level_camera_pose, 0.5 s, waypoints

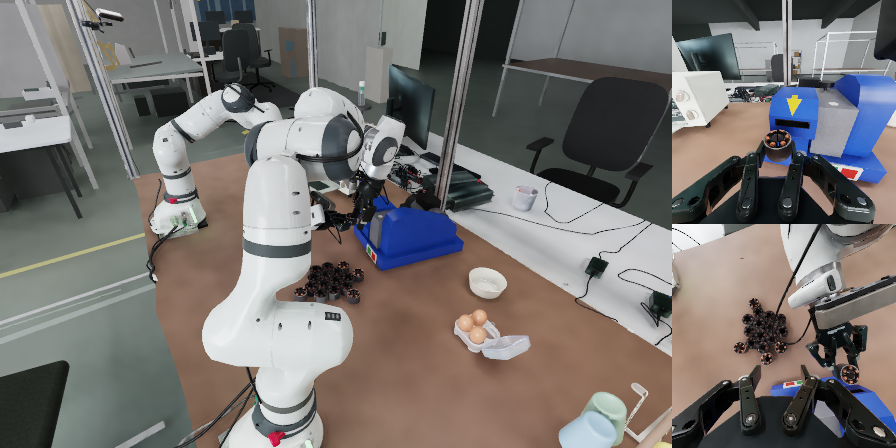R 74 650 995, -29 96 -7, -22 0 98, 68. L 54 738 1144, 80 31 51, 54 -1 -84, 43. Camera 853, 0 55 83, 100 0 0
R518663499471596493478500598068 L514684536580531551554499416043

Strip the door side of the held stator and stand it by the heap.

L516684533582529549551500414003
